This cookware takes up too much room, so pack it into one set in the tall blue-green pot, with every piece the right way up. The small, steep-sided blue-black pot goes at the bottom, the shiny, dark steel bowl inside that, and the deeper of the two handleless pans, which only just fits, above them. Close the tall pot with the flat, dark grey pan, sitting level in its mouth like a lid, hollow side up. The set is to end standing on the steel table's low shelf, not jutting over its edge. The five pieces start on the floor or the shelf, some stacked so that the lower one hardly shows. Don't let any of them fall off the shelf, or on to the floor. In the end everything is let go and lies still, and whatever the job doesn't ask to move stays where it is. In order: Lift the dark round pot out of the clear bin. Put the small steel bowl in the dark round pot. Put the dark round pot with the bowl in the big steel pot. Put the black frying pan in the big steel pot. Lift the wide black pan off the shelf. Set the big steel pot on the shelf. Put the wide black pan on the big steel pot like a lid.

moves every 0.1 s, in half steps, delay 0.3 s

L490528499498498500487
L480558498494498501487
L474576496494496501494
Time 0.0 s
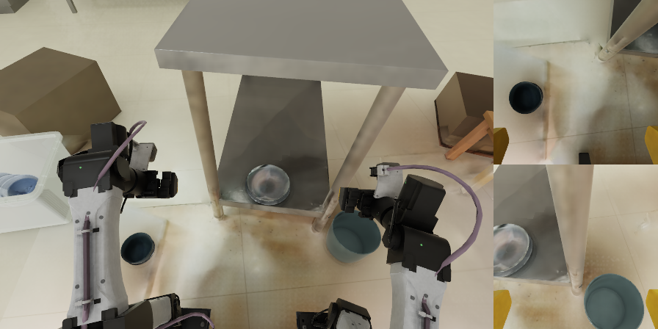C552 R578639336503557582600502495094 L440637339503589546600497500094

L478552494
L479548492500500504488
L474552496500500504488
L471568493498500504494
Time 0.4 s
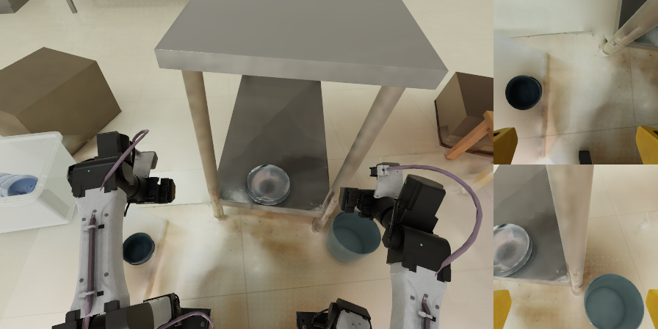C552 R578639336503557582600502495094 L438647339503591541600496502082

L478552494
L481550492498502504487
L476554496499500506487
L471570493497500506494
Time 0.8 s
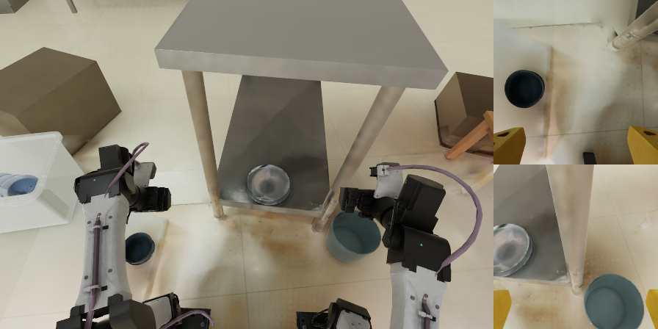C552 R578639336503557582600502495094 L434658338501592538600497504070

L477552492
L476552494498500504488
L474560498499500506488
L471576493495498506494
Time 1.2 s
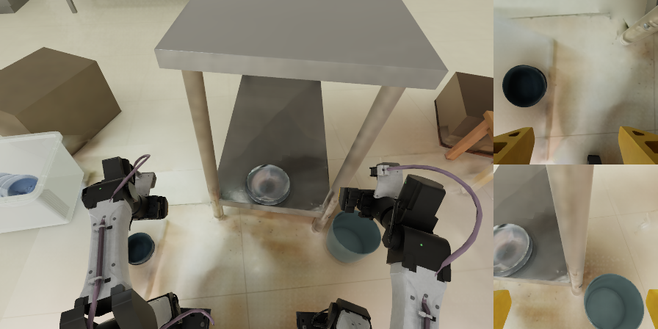C552 R578639336503557582600502495094 L431669338500593536600498505057

L477560492494500503500
L475560492494500503487
L472566495496500504487
L471582491494500503494
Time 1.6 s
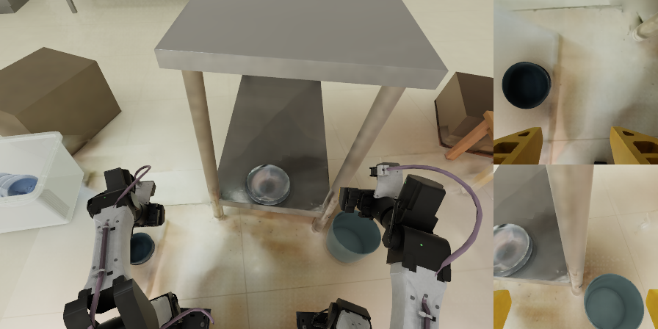C552 R578639336503557582600502495094 L427679337498594535600500507046

L479564490492500503500
L477562490492500503493
L473566493495500506493
L469582489493498505500
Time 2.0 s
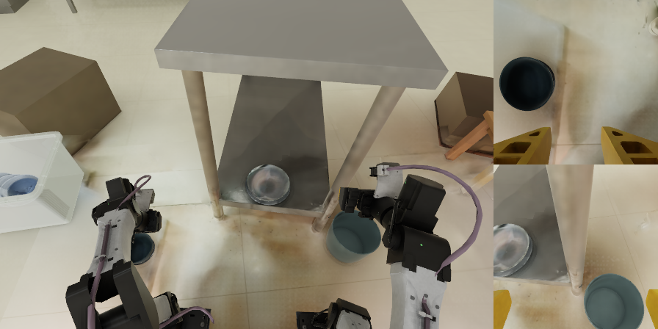C552 R578639336503557582600502495094 L423691337496595532600501508033

L479564486492500503500
L479562486492500503500
L473566491496500504500
L471578487494498503500
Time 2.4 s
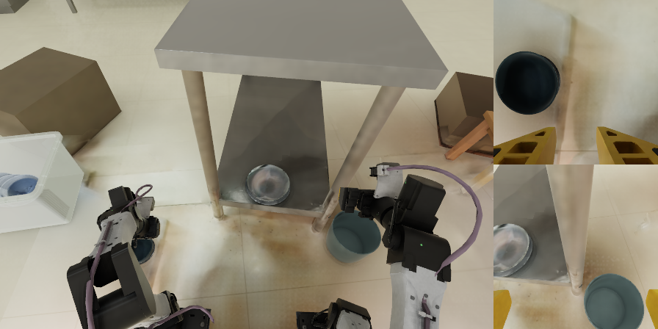C552 R578639336503557582600502495094 L419704336494596528599503510027

L479562484492500503500
L483552486494500503500
L481544492
L483544490
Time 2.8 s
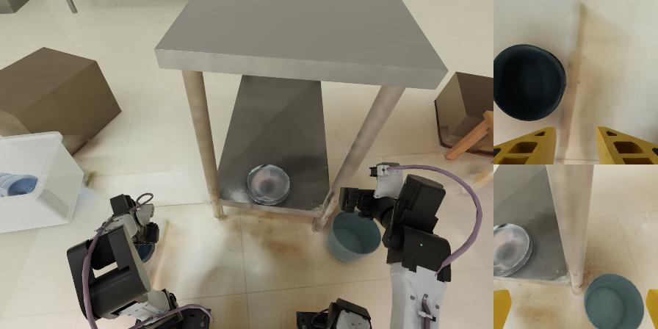C552 R578639336503557582600502495094 L416713335493596527599504511027

L487538487496500502500
L489530491
L489526493496500504500
L491522493
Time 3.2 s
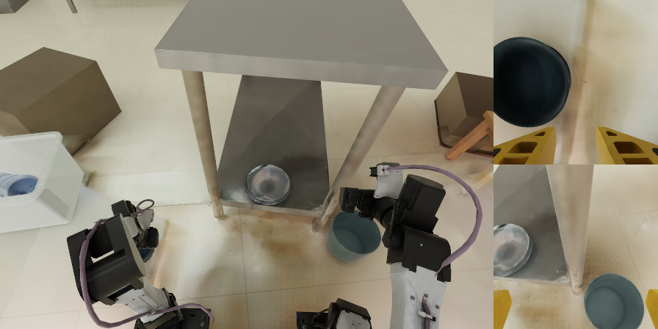C552 R578639336503557582600502495094 L414720335491596525599506512027

L491522491
L491520493
L491522493
L493516493
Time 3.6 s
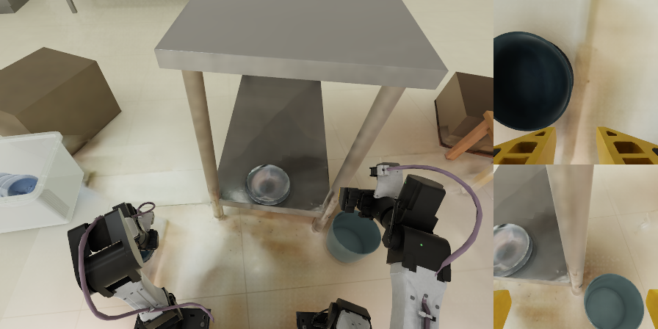C552 R578639336503557582600502495094 L413724334491597524599507512027

L495510493
L495506493
L494506495
L494506495
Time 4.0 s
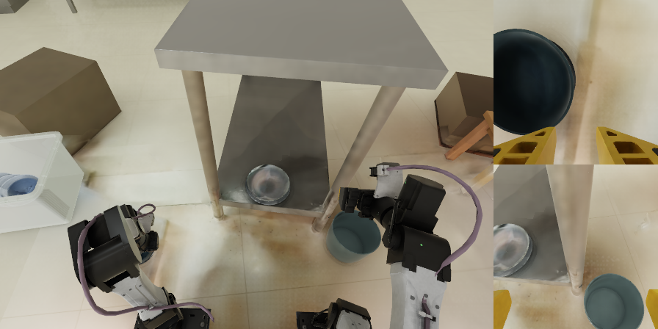C552 R578639336503557582600502495094 L412727334490597523599507512027

L496504496
hold
hold
hold
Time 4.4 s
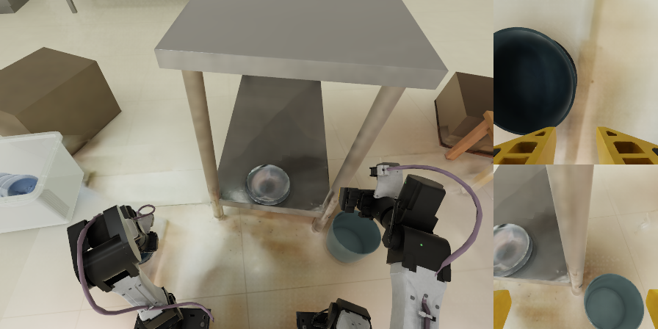C552 R578639336503557582600502495094 L411727334490597523599507512027

hold
L497524506
L495546512
L497558512
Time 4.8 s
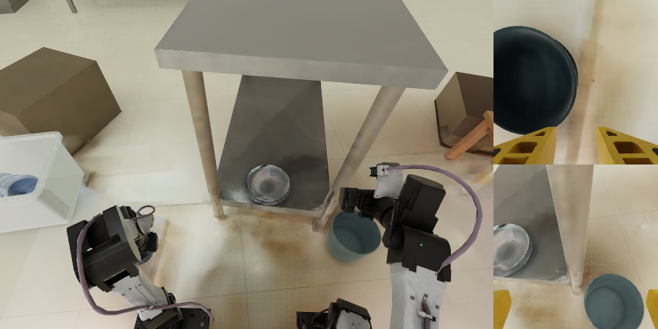C552 R578639336503557582600502495094 L411727333490597523599507511026

L497552510
L497532514
L492522519
L489516527
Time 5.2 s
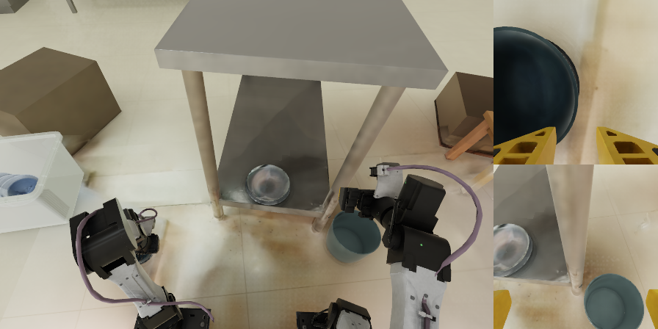C552 R578639336503557582600502495094 L410735334490597523599508511026

L487514529
L489506527
L489504527
L489504529
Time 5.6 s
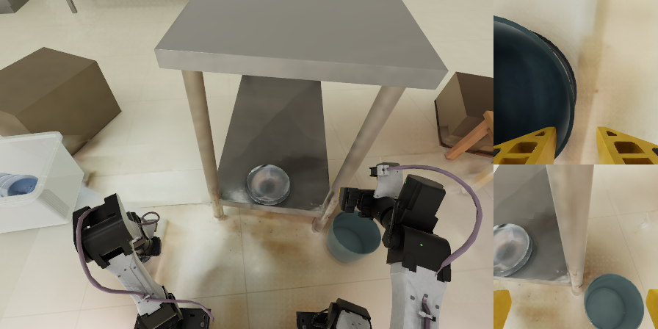C552 R578639336503557582600502495094 L410741334491597521599507511026

L489506529
L489506529
L489506529
L491502527
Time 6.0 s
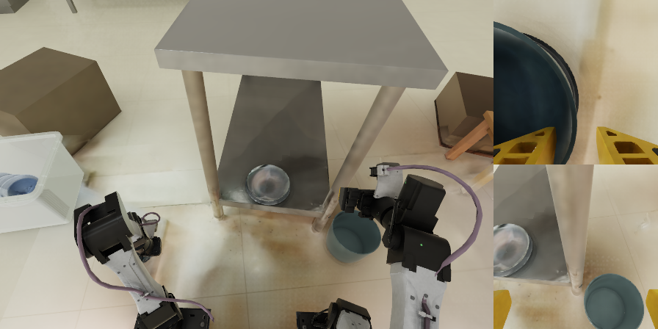C552 R578639336503557582600502495094 L410743335491597521599507511026

L494498524
L494494522
L492494521
L494494522
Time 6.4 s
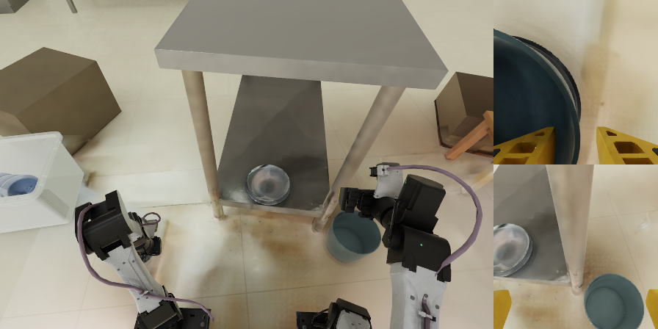C552 R578639336503557582600502495094 L409745336491597521599507511026

L494494522
L494494518
L497496510
L502498504
L502500502
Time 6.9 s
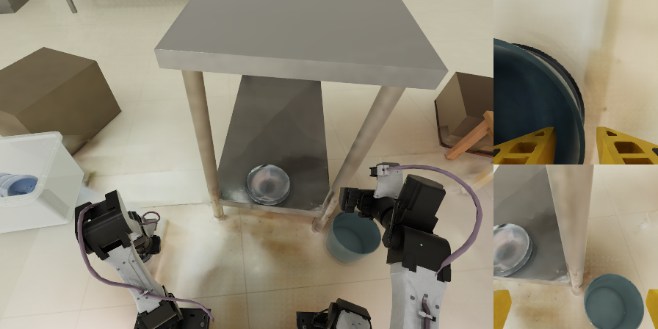C552 R578639336503557582600502495094 L408745338490597523599508511026

hold
L502500502500500500473
L502500502500500500473
L500500502500500500493
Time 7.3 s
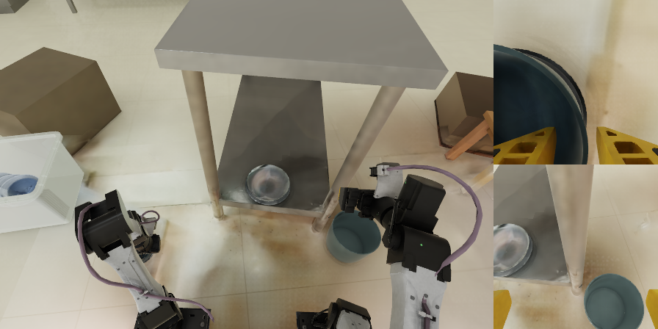C552 R578639336503557582600502495094 L408744338490597523599508512026

L500500500500500500495
L500500500500500500495
L500500500500500500495
L500468500
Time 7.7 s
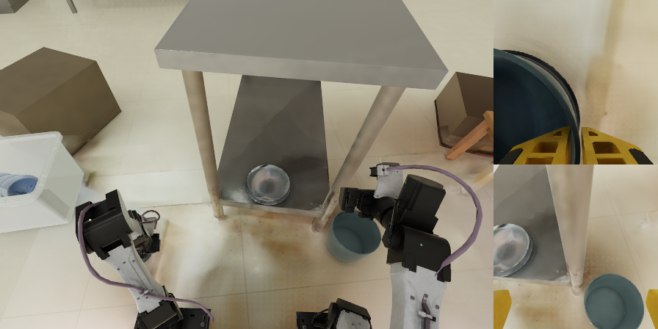C552 R578639336503557582600502495094 L408745339490597523599508512006

L502438500
L518406504
L529386517509500507495
L553418511509500507495
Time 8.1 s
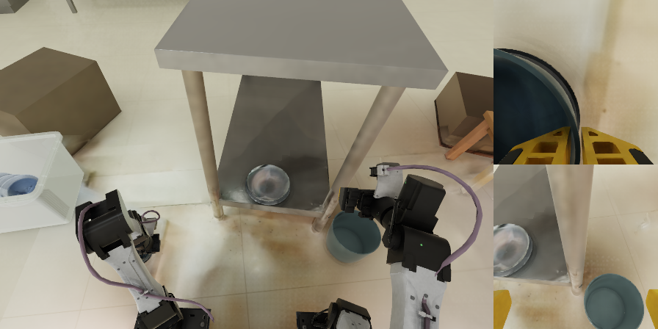C552 R578639336503557582600502495094 L410743336492598519599505512006

L573458495504496504495
L579488477498494502495
L577500473496492502495
L572502479500490504495
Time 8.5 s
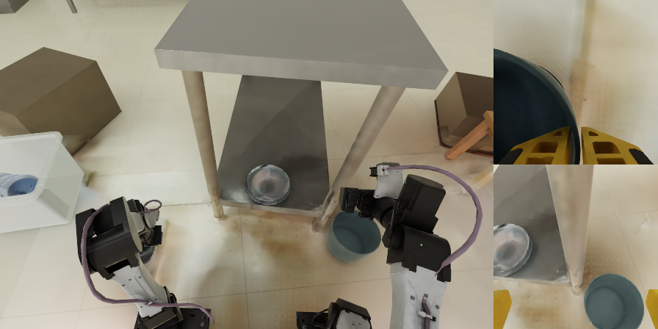C552 R578639336503558582600502495094 L416729340491597524599507509006

L570506483502490504495
L568508484502488504495
L568510484504488504495
L564512484504488504495
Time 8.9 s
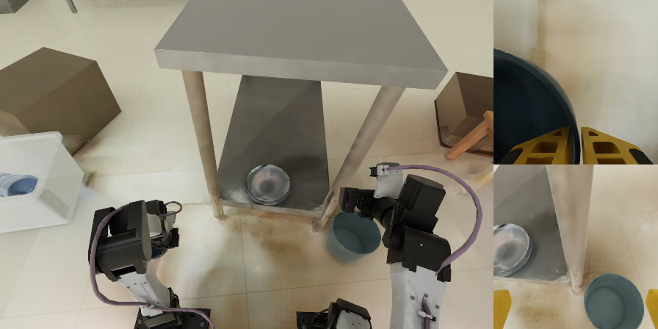C552 R578639336503558582600502495094 L431731338492597521599507507006

L564518478502488502495
L563524474500488502495
L559526471498488504495
L535520473496488504495
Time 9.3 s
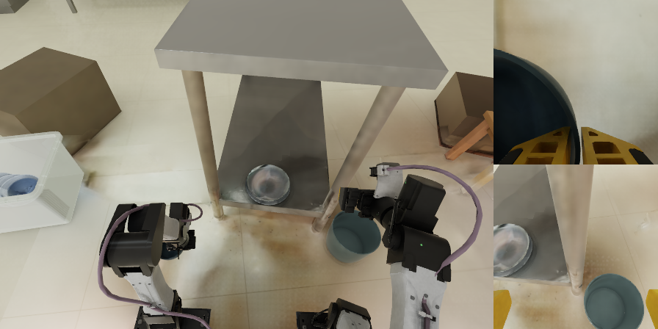C552 R578639336503558582600502495094 L445733338491597524599507507006

L522516478498488504495
L518514484499490506495
L522512484501492506495
L517510488502492504495
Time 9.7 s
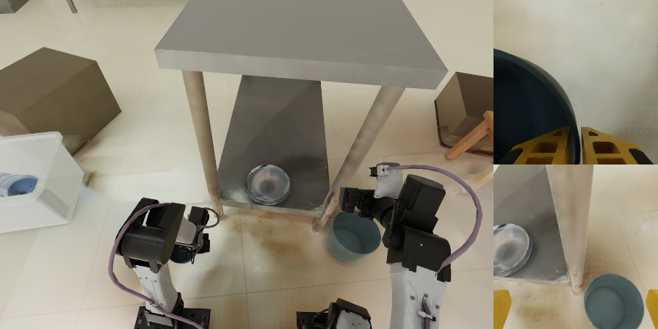C552 R578639336503558582600502495094 L456736336492597523599507508006

L511508491502492504495
L505508490500494504495
L505504494502496504495
L506502499504496504495
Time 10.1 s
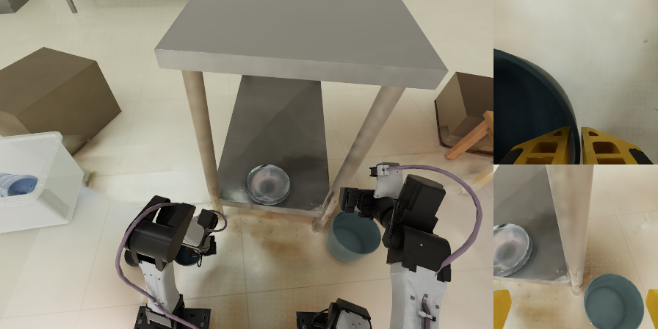C552 R578639336503558582600502495094 L461738334491597523599507509006

L508502499504496504495
L504504498501496506495
L500500502501496506495
L495498506504496504495
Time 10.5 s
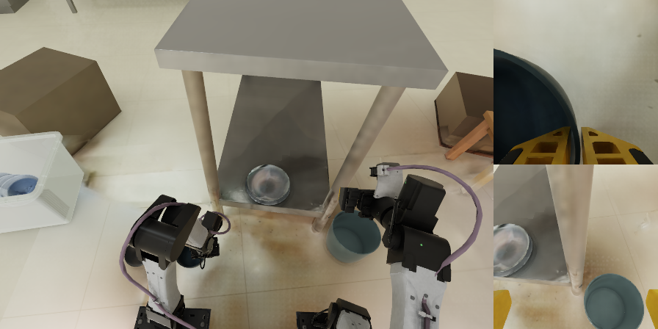C552 R578639336503558582600502495094 L463739333491597522599507510006

L491496505504498504495
L490498501
L490498501
L490498501
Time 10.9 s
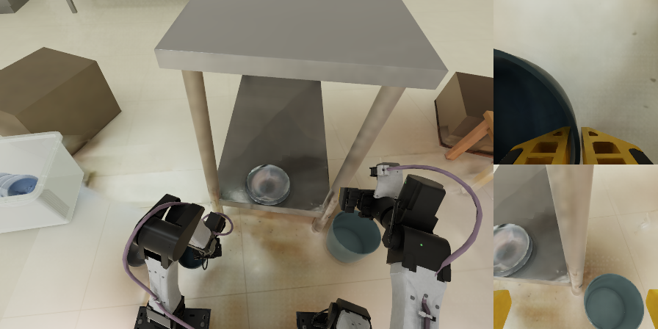C552 R578639336503558582600502495094 L465740333491597522599507511006

L492498501
L494498499
L494498497
L496500498
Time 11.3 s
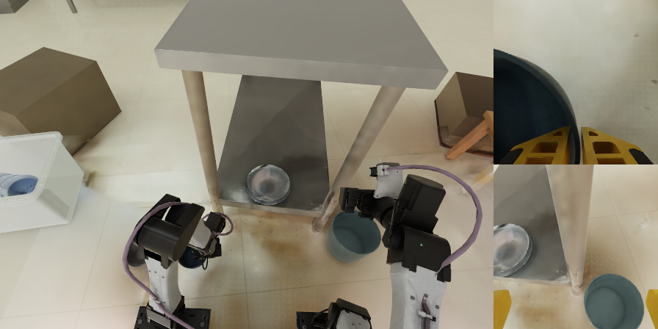C552 R578639336503558582600502495094 L464740333490597523599508511006

hold
hold
L498500496
hold
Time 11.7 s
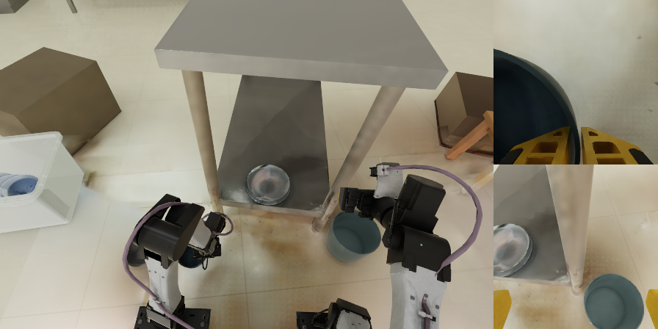C552 R578639336503558582600502495094 L464740333489597523599509512006

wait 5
L500514498
L501526494500500496495
L499530490
L496534484492500499495
L499532488492500499495
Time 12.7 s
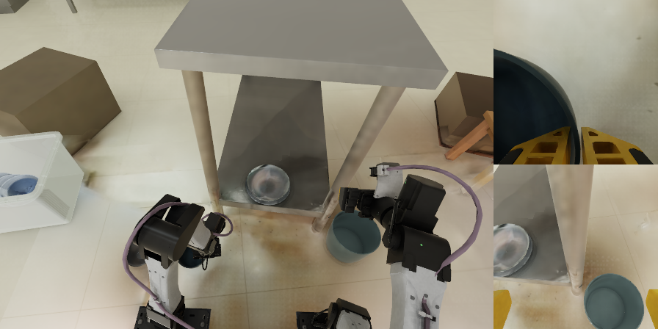C552 R578639336503558582600502495094 L464740334489596525599508512006

L503530494
L502522498
L504520502
L505520507
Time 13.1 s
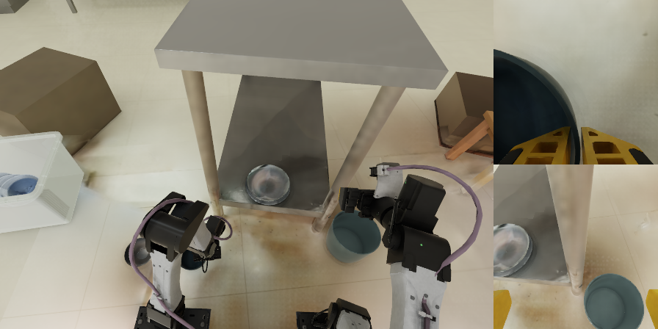C552 R578639336503558582600502495094 L464744333489596524599508512006

L505524507
L507524509
L507516511
L507510511
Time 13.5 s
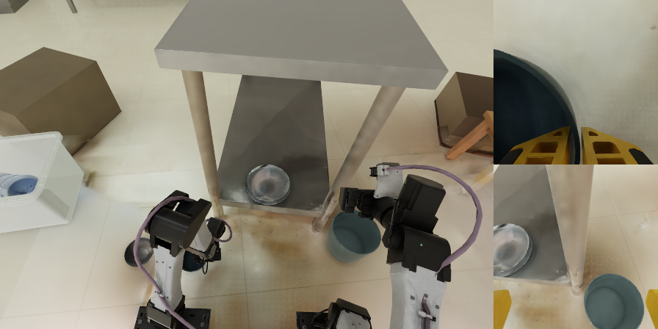C552 R578639336503558582600502495094 L463747332489597523599509511006

L507508509
L507508509
L505508509500500496525
L505508509500500496525
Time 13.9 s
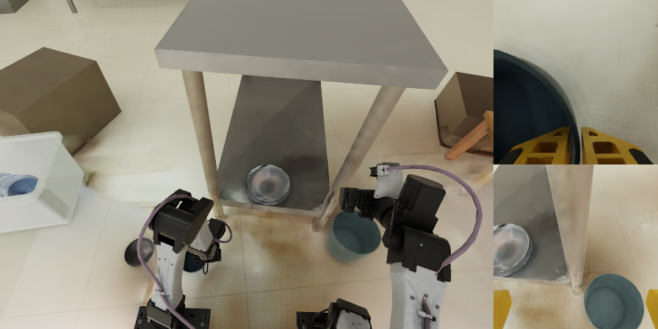C552 R578639336503558582600502495094 L463748332489597523599509511006

L506506505498500496516
L502504500
hold
L500502496
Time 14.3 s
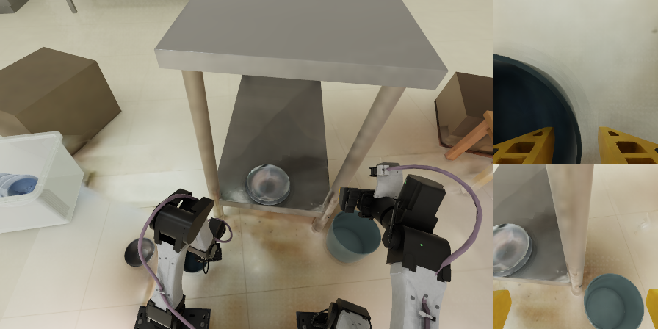C552 R578639336503558582600502495094 L464749333489597524599508512029

hold
hold
hold
hold
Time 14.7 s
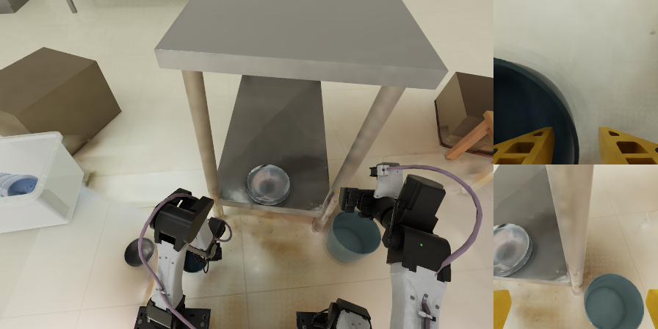C552 R578639336503558582600502495094 L464749333491597523599507512029

L501474492
L504448484
L495412489506500503500
L484392494510500503500
L454416498509500507500
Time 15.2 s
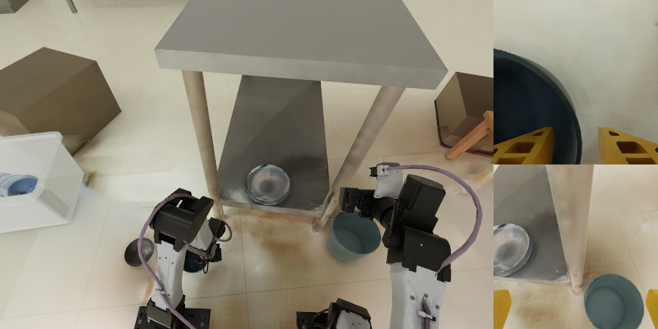C552 R578639336503558582600502495094 L464748331490597520599508511029

L431446503509500513500
L412470500502502518500
L433482492498504516500
L432488497500506516500
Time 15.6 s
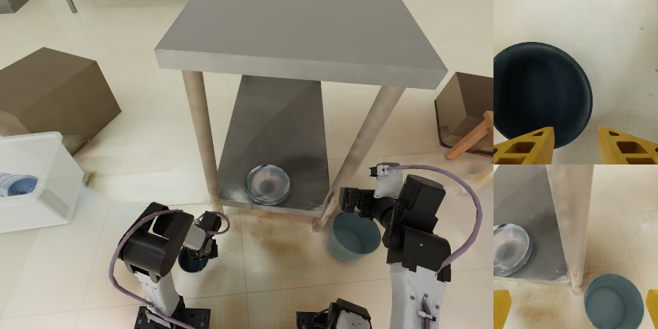C552 R578639336503558582600502495094 L460734331489597522599508513029

L424492501500506516500
L409494503500506518500
L431494503500508516500
L434498502498510516500
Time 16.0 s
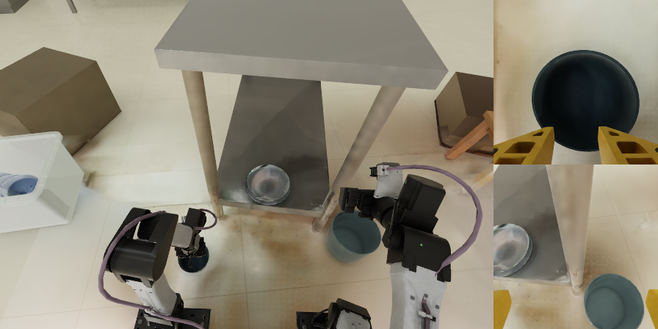C552 R578639336503558582600502495094 L449732331483596521598514514029

L427502505498508518500
L415504506498506518500
L433504504496506516500
L443500511498508516500
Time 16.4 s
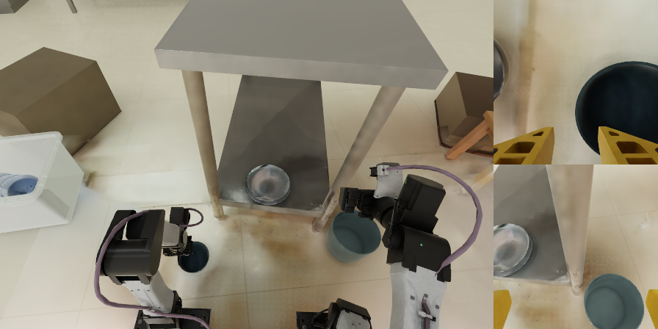C552 R578639336503558582600502495094 L437731332477595521597520514029

L448498515501508514500
L450496515503506512500
L457496512501504512500
L465496513501504510500
